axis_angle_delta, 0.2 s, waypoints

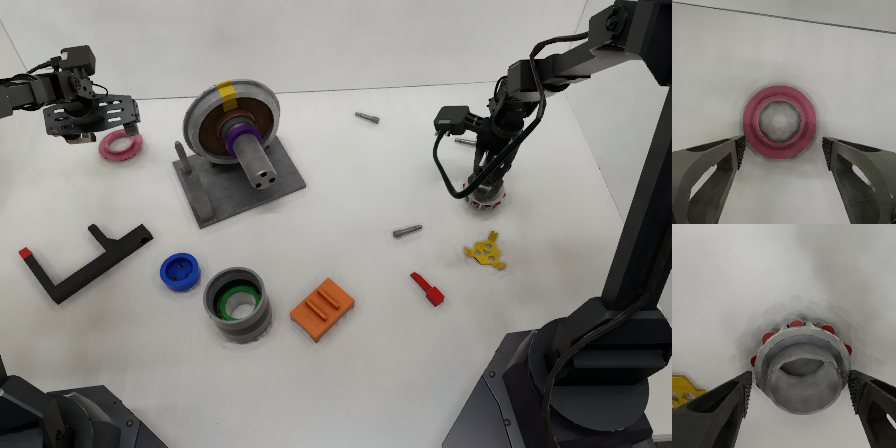R 381 -343 46, 0 0 -100, 81 -58 0, 64. L 590 325 62, 45 4 -89, 6 -100 -1, 67. Camera -119 -3 715, 56 -8 -83, -15 -99 -1

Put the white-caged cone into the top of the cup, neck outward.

right position: 0.1 -0.1 -0.5; rotation: -1.00 -0.02 0.02 0.1; gripper: 6.4
left position: 0.0 0.0 0.0; rotation: 0.39 -0.84 0.38 0.1; gripper: 6.7
